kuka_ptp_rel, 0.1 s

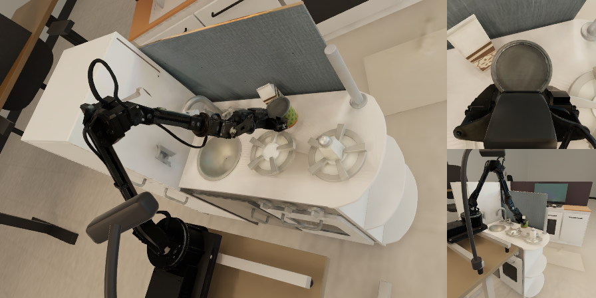R joints -14 32 38 1 -14 0, 339 -93 78, 54 -16 -83, -27 -96 1, 51. Camera 4 -500 700, 30 63 -72, 25 -78 -58

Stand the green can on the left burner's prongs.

PTP_REL {A1 0.50, A2 -0.53, A3 2.07, A4 0.39, A5 -1.20, A6 -0.26}
GRIP(45.4)
